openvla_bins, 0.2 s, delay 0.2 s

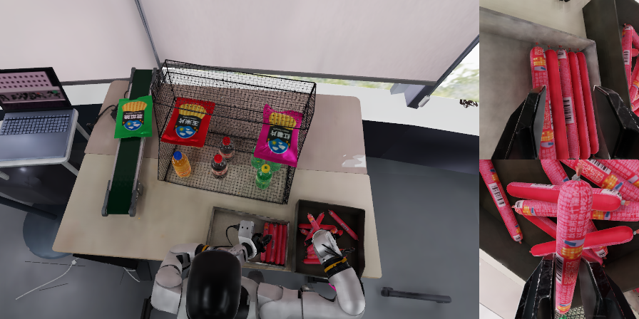R 282 265 1011, 20 10 98, -85 51 12, 15. L 89 270 1032, 61 -22 76, 78 -3 -63, 38. Camera 1113, 1 -44 -90

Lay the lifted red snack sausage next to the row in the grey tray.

124 128 127 129 123 133 0 126 127 127 129 131 127 119
